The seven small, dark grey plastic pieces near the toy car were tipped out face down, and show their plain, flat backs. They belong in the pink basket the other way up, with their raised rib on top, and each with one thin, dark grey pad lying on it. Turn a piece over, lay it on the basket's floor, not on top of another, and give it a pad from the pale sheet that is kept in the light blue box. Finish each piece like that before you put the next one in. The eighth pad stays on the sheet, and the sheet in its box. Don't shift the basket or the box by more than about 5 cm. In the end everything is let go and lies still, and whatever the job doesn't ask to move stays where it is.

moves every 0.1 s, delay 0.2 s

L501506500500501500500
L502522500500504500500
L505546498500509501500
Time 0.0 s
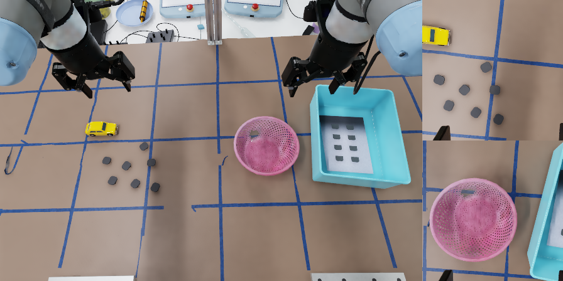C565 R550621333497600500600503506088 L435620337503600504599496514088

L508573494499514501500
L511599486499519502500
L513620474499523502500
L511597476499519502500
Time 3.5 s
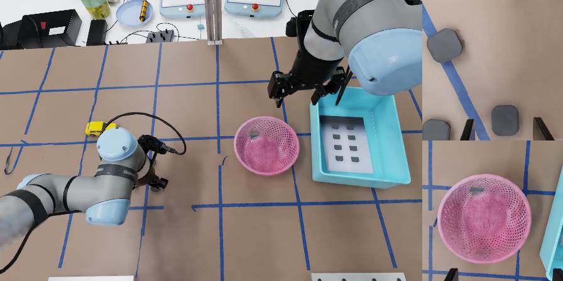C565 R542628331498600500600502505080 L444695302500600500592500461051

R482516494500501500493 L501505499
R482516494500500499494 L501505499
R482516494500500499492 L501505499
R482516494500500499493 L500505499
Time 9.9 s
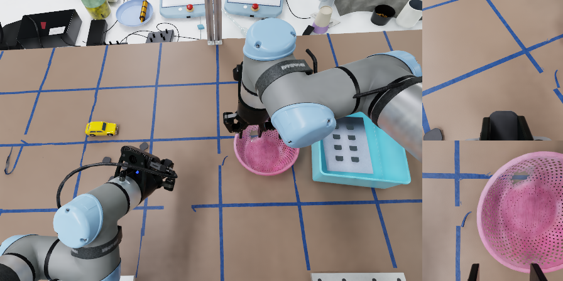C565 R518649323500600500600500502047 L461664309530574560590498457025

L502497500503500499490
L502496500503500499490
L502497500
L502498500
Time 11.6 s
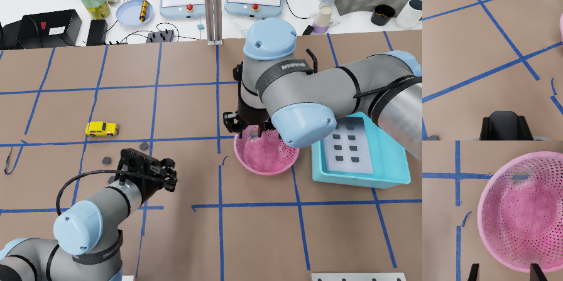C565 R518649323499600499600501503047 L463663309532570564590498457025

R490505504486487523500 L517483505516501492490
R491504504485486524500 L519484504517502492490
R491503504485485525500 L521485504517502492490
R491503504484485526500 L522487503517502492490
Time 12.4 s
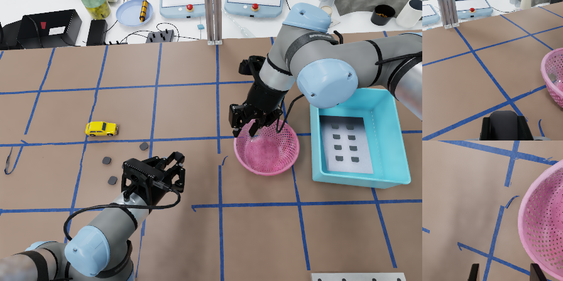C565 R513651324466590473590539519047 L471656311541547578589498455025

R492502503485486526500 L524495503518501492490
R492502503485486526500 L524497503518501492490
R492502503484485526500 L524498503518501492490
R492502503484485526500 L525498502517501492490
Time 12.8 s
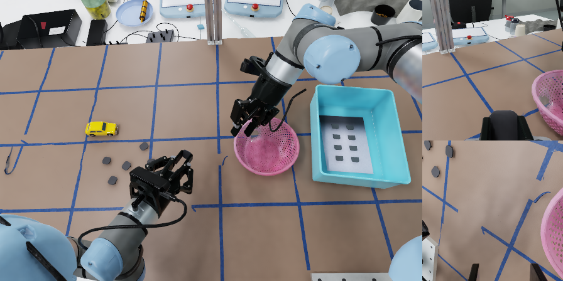C565 R511652324452577457576560523047 L477654312544532584589498454025

R492502503484485526500 L524498502517501492490
R492502503484486526500 L524499502516501492490
R492502502484486526500 L523499502514501493490
R492502502484486526500 L522499502512501494490
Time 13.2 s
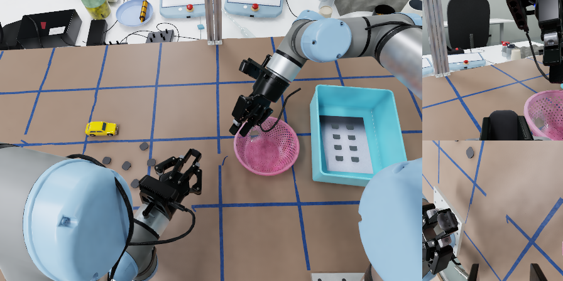C565 R509652325444559441558578523047 L482654313547517587588499453025

R492502501484486526500 L520499503510501495490
R492502501484485526500 L519500503508501496490
R492502500484485526500 L518500503506501497490
R492502499484485526500 L516500503504501498490
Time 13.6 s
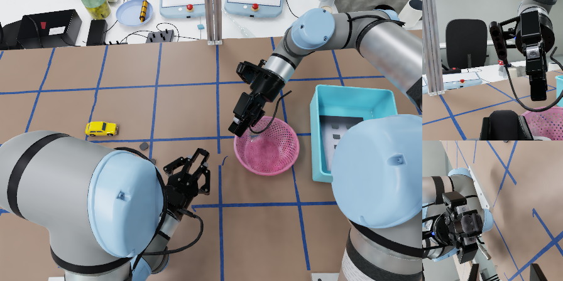C565 R507653325442538428537591517047 L488653313548505588588500452025

R493502499485487523500 L515500503503500499490
R493501498487488521500 L514500504
R493501498489491517500 L513500504
R494501497491492514500 L512500504
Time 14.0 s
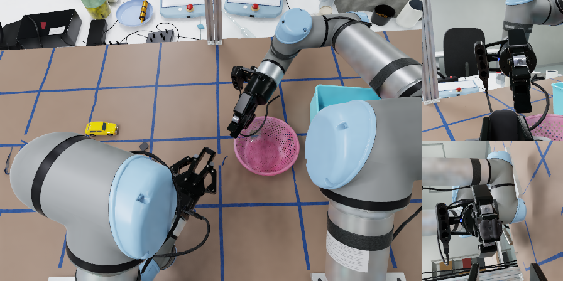C565 R505653325446516418516598509047 L492653314549501587587500451025

R494502497494494510500 L511500504
R495502497496496507500 L510500504
R495502497497498504500 L509499504
R496502497498499502500 L508499504
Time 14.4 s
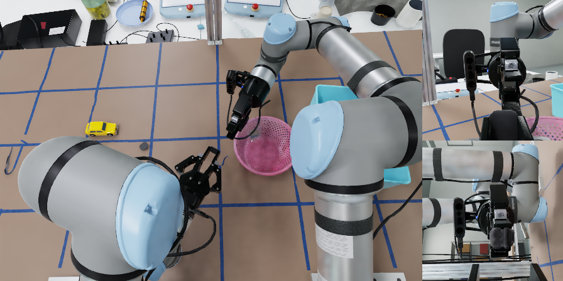C565 R504653325450503413503600502047 L495654314548500588588500452025

R497502496 L507499504
R497502496 L506499505
R497501496 L506499505
R497501496 L505499504
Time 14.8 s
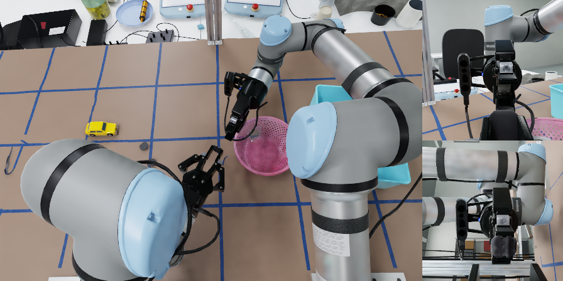C565 R503653324451500413500600500047 L497654315548500588588500452025

R497501497 L505499504
R497500497 L505499504
R497500497 L504499504
R497500496 L504499504
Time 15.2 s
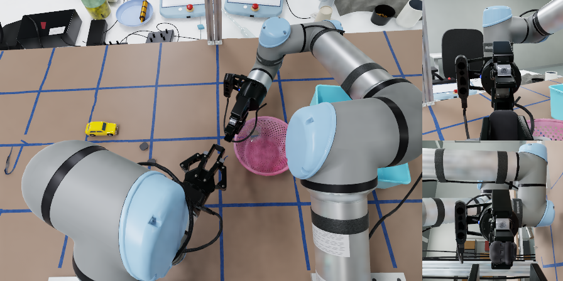C565 R503653323451500413500600499047 L498654316548500588588500452025

R497500496 L503499504
R498500496 L503499504
R498500496 L503499504
R498500496 L503499504
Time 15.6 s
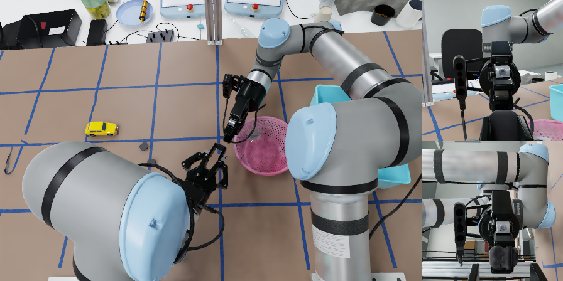C565 R502653322451500413500600499047 L499654317548500588588500452025

R497500496 L503499504
R497500496 L502499504
R498500497 L502499504
R498500498 L502499504
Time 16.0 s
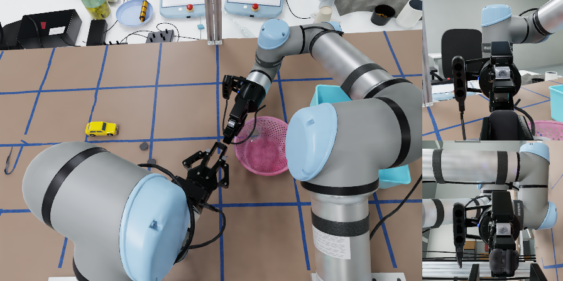C565 R502653322451500413500600499047 L499654318548500588588500452025

L502499504
L502499504
L502499505
L502499505
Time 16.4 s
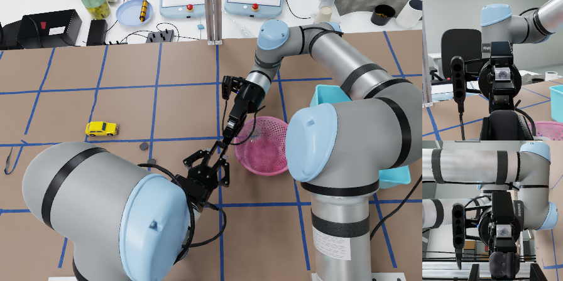C565 R501653321451500413500600500047 L500654318548500588588500452025

L502499504
L502499503
L501499502
hold
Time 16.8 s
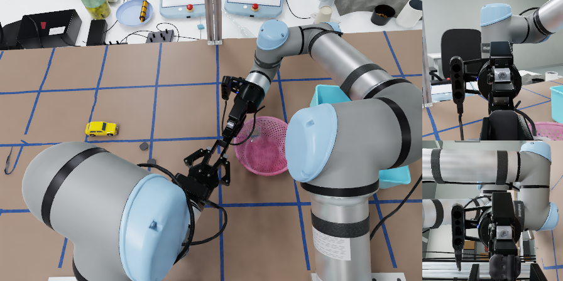C565 R501653321451500413500600500047 L500654319548500588588500452025

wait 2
R498500497 L502499504
R496500494 L504500507
R496500494500500500460 L504500507
R497500495500500500460 L503500505
R498500497500500500460 L502500503
